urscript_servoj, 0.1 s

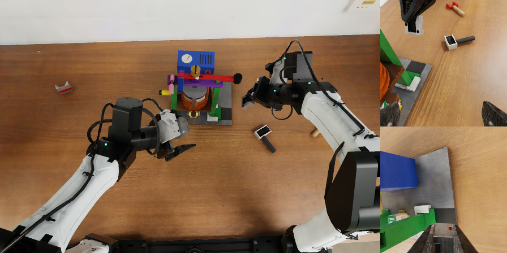R joints -1 103 73 -28 -23 26, 441 -180 121, 46 39 -80, -19 -83 -52, 16. L joints -18 83 45 -6 47 40, 300 26 166, 26 -85 -47, -97 -25 -7, 74. Camera 70 30 787, 37 -2 -93, -3 -100 1
servoj([-0.0099, 1.7961, 1.2708, -0.4974, -0.4056, 0.4499]) # right
rq_move(215) # right
servoj([-0.3141, 1.4434, 0.7784, -0.1020, 0.8125, 0.6928]) # left
rq_move(67) # left

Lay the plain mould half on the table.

servoj([-0.0113, 1.6464, 1.0587, -0.3262, -0.5525, 0.5033]) # right
rq_move(254) # right
servoj([-0.3691, 1.5619, 0.8554, -0.1230, 0.9016, 0.7676]) # left
